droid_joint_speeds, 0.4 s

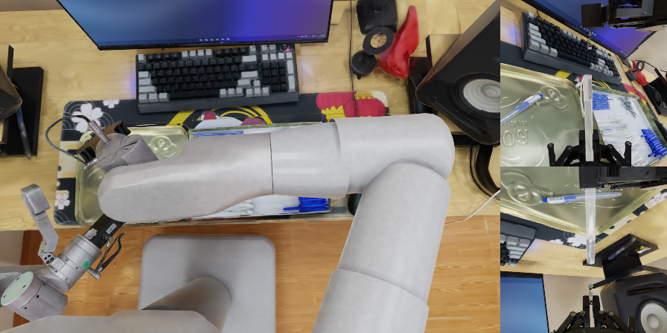R joints 78 24 -93 -116 -64 -21 51, 369 110 181, 44 54 -72, -66 73 15, 4. L joints -29 63 102 -127 -74 -43 27, 286 60 82, 78 -55 -31, -24 -72 65, 8. Camera 164 -166 768, 23 0 -97, -2 -100 -1

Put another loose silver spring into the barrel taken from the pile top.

[-0.02, 0.01, -0.02, -0.02, -0.02, 0.02, 0.00, 1.00, 0.02, -0.01, 0.00, 0.00, 0.07, -0.02, 0.05, 1.00]
